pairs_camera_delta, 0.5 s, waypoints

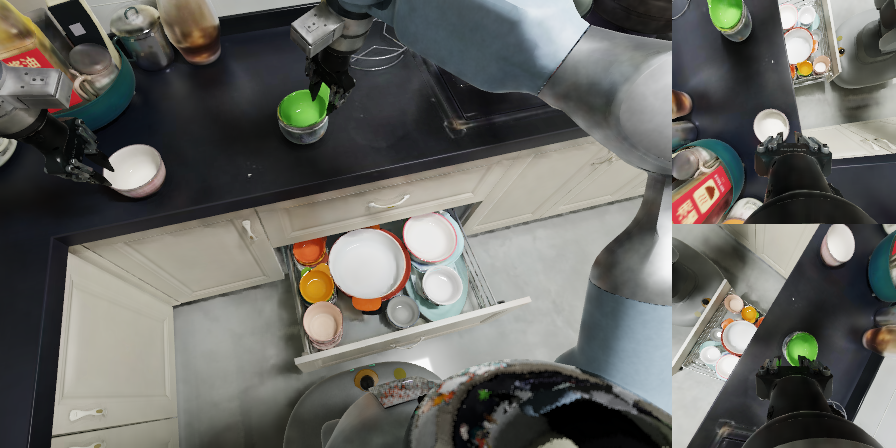R -29 -233 674, -20 25 95, -68 -73 5, 39. L -401 -85 605, 0 30 96, 4 95 -30, 27. Camera 1379, 0 -44 -90

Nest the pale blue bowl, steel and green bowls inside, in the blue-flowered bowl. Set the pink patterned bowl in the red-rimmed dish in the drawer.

R: position x=-6 y=+13 z=+50 rotation rx=+0.5 ry=-0.1 rz=-0.1 grip=+1 | L: position x=-1 y=+17 z=+47 rotation rx=-0.1 ry=-0.1 rz=-0.1 grip=+1
